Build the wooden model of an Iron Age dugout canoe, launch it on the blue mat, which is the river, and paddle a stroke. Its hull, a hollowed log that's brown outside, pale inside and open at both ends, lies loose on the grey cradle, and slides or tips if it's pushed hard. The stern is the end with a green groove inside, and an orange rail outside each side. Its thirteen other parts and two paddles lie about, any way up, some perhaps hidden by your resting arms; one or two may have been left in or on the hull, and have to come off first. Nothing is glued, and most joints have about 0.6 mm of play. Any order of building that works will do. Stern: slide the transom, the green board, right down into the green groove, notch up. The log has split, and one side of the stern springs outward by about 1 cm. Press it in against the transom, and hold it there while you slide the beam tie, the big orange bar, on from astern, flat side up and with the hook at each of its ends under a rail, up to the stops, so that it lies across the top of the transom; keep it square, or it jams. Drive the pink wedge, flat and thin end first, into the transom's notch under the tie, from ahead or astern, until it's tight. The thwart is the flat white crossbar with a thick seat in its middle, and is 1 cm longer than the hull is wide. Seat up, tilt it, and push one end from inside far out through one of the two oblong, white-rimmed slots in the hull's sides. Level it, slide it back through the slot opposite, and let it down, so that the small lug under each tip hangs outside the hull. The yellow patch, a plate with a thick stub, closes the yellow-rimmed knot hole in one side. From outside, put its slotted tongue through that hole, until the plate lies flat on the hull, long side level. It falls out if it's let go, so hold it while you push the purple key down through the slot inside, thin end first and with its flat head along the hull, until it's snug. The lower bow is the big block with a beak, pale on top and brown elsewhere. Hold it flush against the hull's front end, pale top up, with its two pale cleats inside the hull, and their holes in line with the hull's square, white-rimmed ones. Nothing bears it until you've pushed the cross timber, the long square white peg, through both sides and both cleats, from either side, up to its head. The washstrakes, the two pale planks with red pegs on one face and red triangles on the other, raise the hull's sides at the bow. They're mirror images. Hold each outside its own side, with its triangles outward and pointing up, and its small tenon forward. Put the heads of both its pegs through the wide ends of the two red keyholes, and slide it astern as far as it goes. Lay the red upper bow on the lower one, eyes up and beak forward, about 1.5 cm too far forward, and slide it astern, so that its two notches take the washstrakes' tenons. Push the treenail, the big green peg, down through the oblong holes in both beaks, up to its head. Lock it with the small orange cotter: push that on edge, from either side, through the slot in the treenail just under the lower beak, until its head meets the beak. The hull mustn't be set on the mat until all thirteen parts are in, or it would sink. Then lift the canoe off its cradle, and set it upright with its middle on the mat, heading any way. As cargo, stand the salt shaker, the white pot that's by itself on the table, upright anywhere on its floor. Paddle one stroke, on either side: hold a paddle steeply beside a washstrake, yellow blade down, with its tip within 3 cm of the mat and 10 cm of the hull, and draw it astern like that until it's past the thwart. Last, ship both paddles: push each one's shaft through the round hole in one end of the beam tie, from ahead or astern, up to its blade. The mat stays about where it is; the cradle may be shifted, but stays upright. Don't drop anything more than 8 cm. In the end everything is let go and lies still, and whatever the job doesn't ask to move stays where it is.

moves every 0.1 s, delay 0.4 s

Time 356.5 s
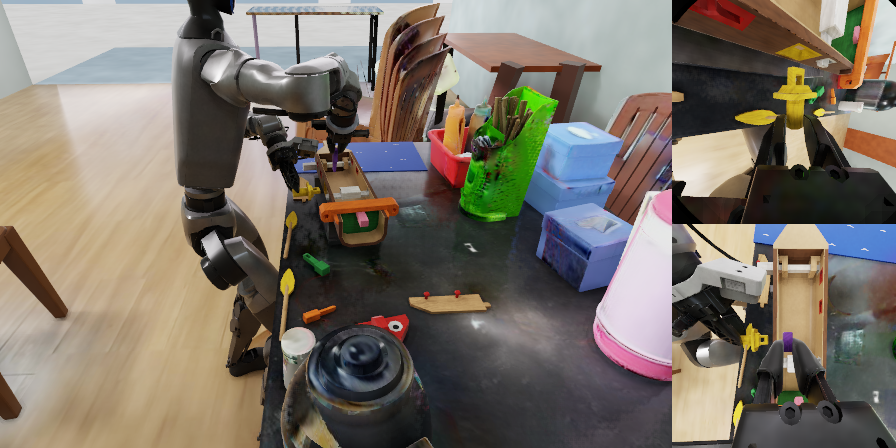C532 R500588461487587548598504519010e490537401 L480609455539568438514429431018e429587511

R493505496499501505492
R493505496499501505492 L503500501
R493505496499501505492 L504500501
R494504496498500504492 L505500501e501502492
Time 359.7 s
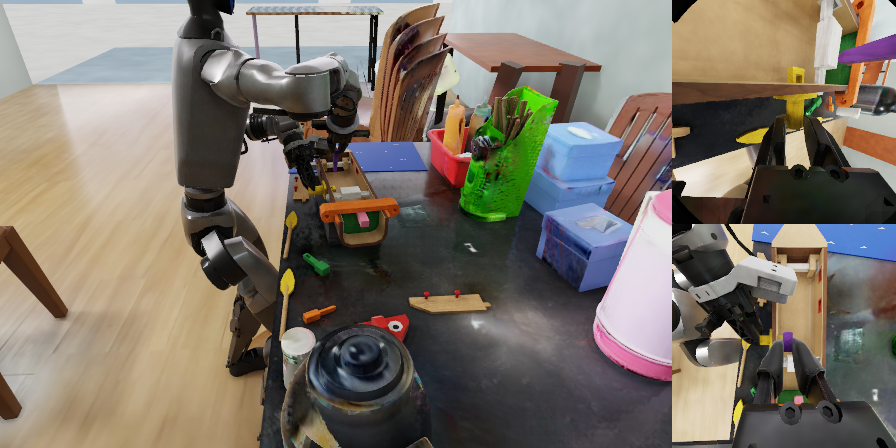C532 R500588461487587548598504519010e490537401 L488608456538568437514429431018e435587504

R494504496498500504492
R493504496499500504492
R493505496498501505492
R493505496498501505492
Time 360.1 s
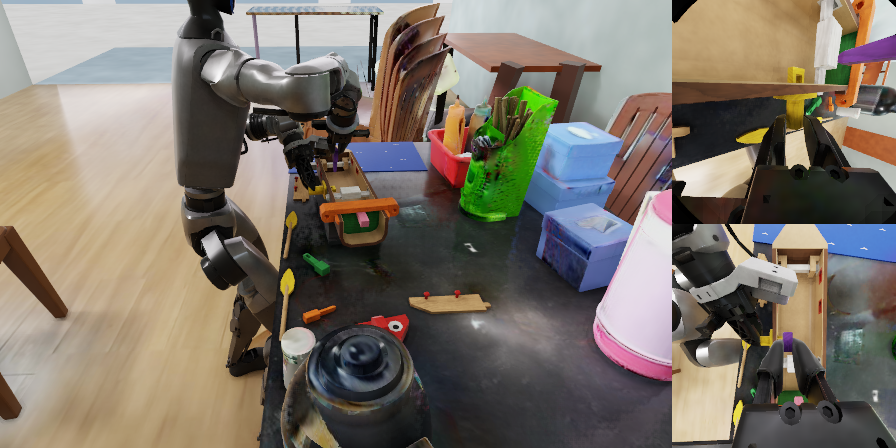C532 R500588461487587548598504519010e490537401 L488608456538568437514429431018e435587504

R494505496498501505492
R494504496498500504492
R494504496499500504492
R493504496499501505492
R493504496499501505492
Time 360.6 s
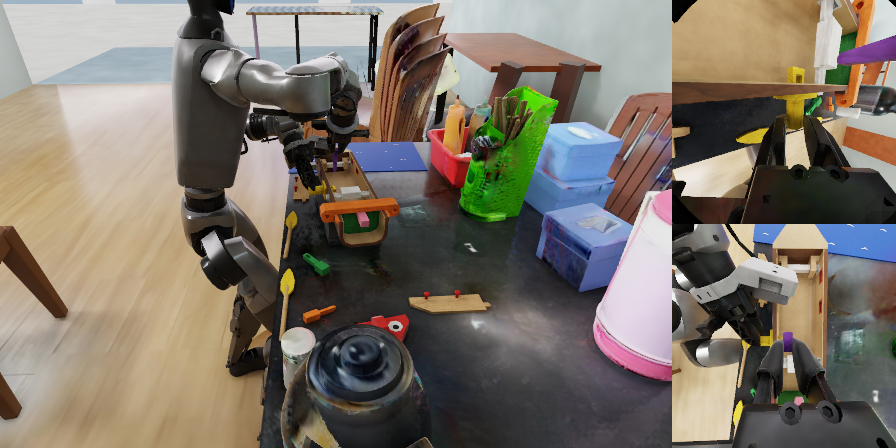C532 R500588461487587548598504519010e491537401 L488608456538568437514429431018e435587504

R494505495498501505492
R494505495498501504492
R494505495498501504492
R493505495498501505492
R494504495498501505492
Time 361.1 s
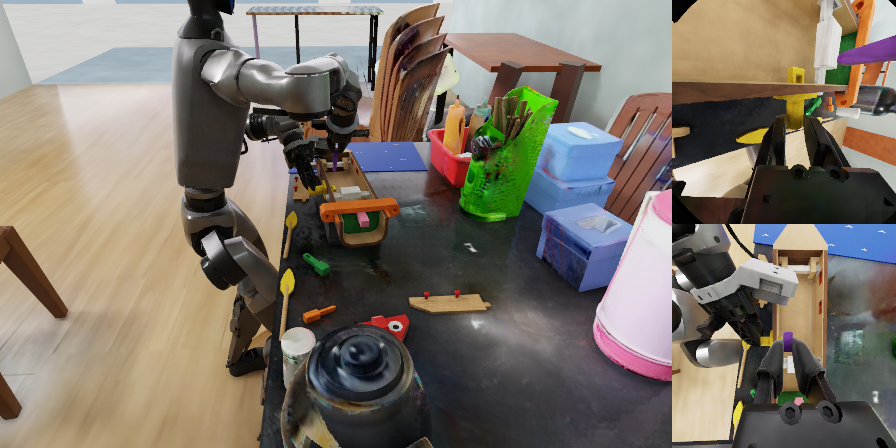C532 R500588462487586549598504519010e490536401 L488608456538568437514429431018e435587504

R491504491496501507492
R488504488495502509492
R489509488496502508492
R489514491497502507492
R491517494498501506492
R493515496498501505492
R493514496498500504492
R494513495498501504492
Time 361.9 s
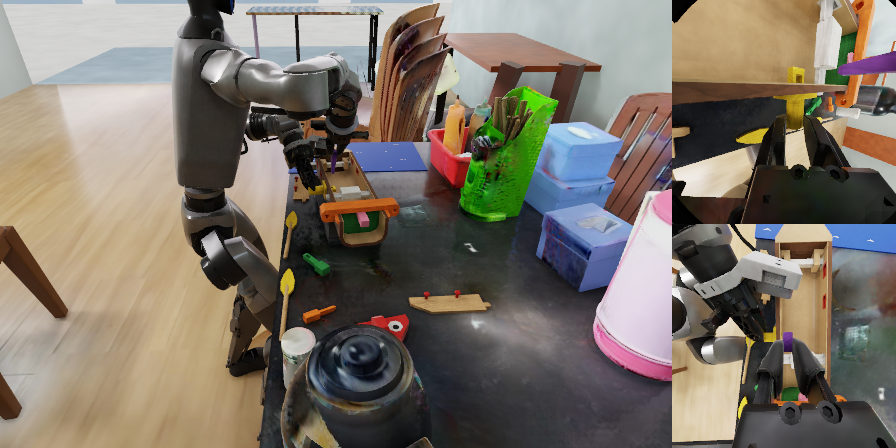C532 R499588459485587546598507518010e490536401 L488608456538568437514429431018e435587504

R493513495498501504492
R493513496499500504492
R493512496498500504492
R493511495498501505492
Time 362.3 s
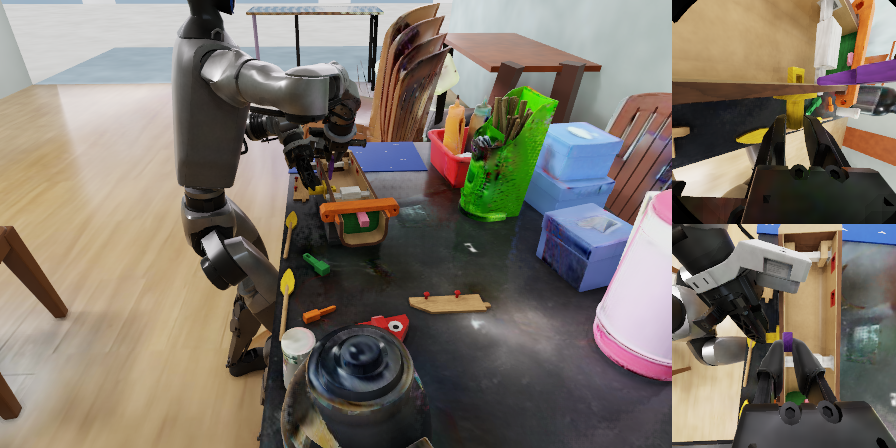C532 R498592459483587546598509518010e490538401 L488608456538568437514429431018e435587504

R493506496498501505492
R493505495498501505492
R493505495498501504492
R492505495498500504492
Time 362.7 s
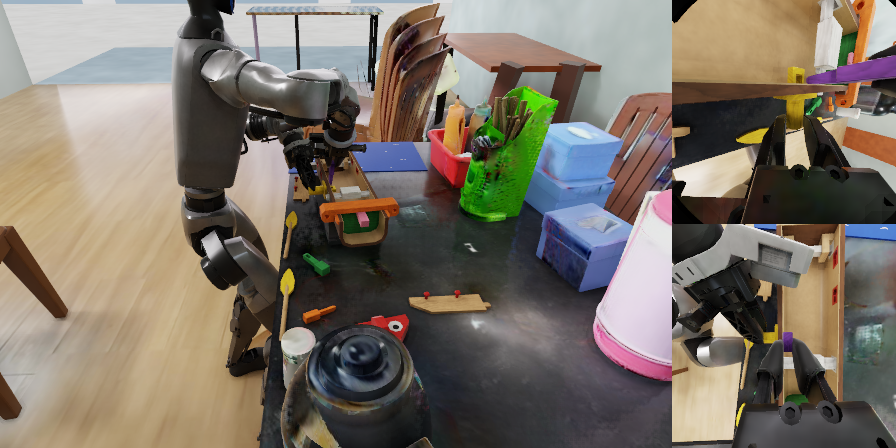C532 R498594459484587547598508518010e490539401 L488608456538568437514429431018e435587504

R492505495498500505492
R493505495498501505492
R493505495498501505492
R493505495498501504492
R492505495498500505492
R493504495498501505492
R493504495498501505492
R493504495498501504492
R493504495498500504492
R493505495498501504492
R493505495498501505492
R493505495498501505492
R493504495498501505492
R493504495498500505492
R492504495498500505492
R493504495498500504492
R493505495498501504492
R493505495498501504492
R493504495498501504492
R492504495498500505492
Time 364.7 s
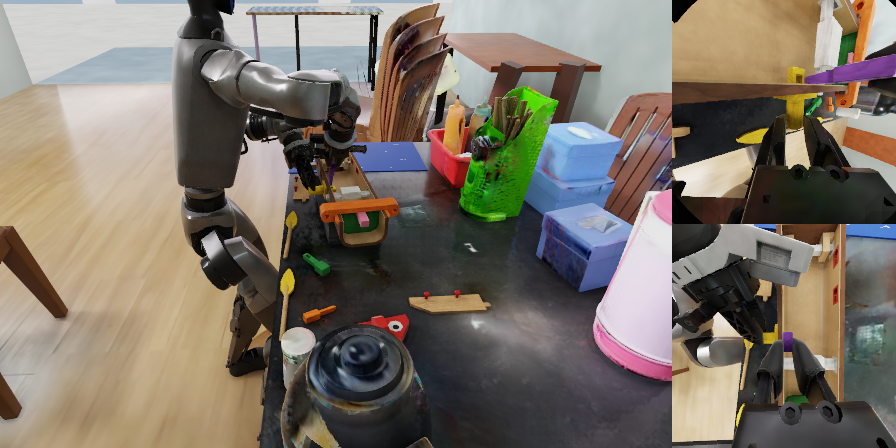C532 R498595459484587547598509518010e490539401 L488608456538568437514429431018e435587504

R492505495498501505492
R493505495498501505492
R493504495498501504492
R493504495498501505492
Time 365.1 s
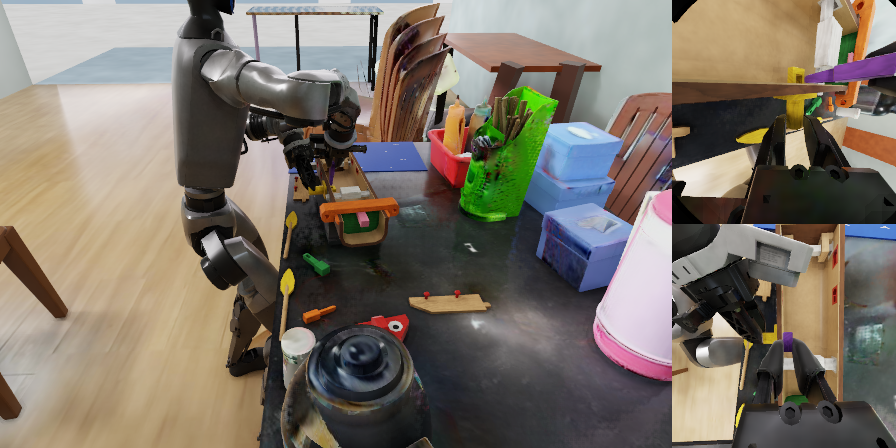C532 R498595459484587547598508518010e490539401 L488608456538568437514429431018e435587504

R493506495498501504492
R493507494497500504492
R493508495497500504492
R492508495497500504492
R493508495498501504492
R493509494498501504492
R492510494498500505492
R492510494498500505492
R492510495498501505492
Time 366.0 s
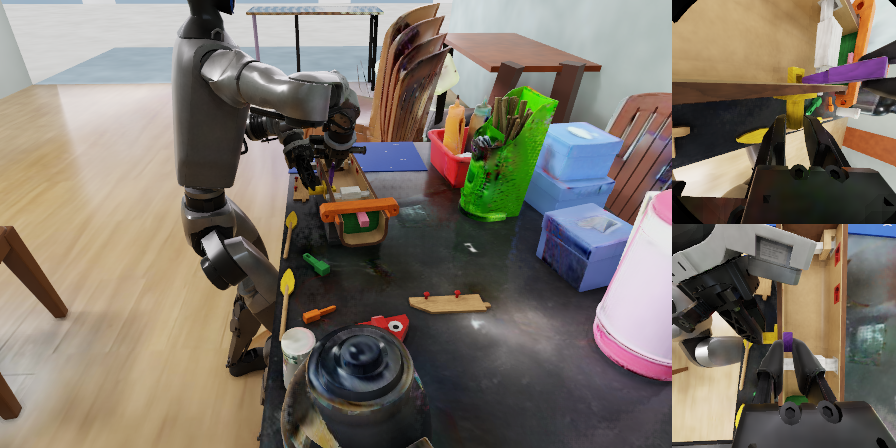C532 R498596459484587546598508518010e491540401 L488608456538568437514429431018e435587504

R491511495497501505492
R492509494497501505492
R493507494497501504492
R493506493497501504492
